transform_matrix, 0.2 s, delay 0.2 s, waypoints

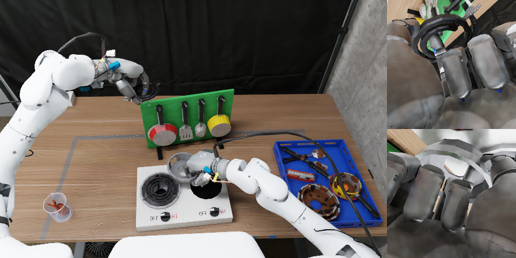R 458 -10 119, 5 16 -99, -93 -36 -10, 4, tips -56 -156 227, -53 -167 227, -30 -144 134, -9 -147 130, 10 -154 122. L 573 131 405, -3 -13 -99, 98 -21 0, 15, tips -57 156 221, -58 182 223, -30 153 127, -9 155 123, 10 161 115. Camera -88 3 1013, 66 -3 -75, -4 -100 0
right matrix: 0.367 -0.929 0.048 0.458 -0.920 -0.355 0.163 -0.010 -0.134 -0.104 -0.986 0.119; gripper: 0.004; thumb: -0.056 -0.156 0.227; index: -0.053 -0.167 0.227; middle: -0.030 -0.144 0.134; ring: -0.009 -0.147 0.130; little: 0.010 -0.154 0.122
left matrix: 0.204 0.979 -0.028 0.573 0.970 -0.206 -0.131 0.131 -0.134 0.000 -0.991 0.405; gripper: 0.015; thumb: -0.057 0.156 0.221; index: -0.058 0.182 0.223; middle: -0.030 0.153 0.127; ring: -0.009 0.155 0.123; little: 0.010 0.161 0.115

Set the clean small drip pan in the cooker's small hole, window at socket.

right matrix: 0.424 -0.904 0.061 0.425 -0.904 -0.418 0.089 -0.093 -0.055 -0.093 -0.994 0.093; gripper: 0.000
left matrix: 0.206 0.978 -0.029 0.573 0.969 -0.208 -0.131 0.131 -0.134 -0.001 -0.991 0.406; gripper: 0.000; thumb: -0.058 0.156 0.221; ring: -0.009 0.155 0.124
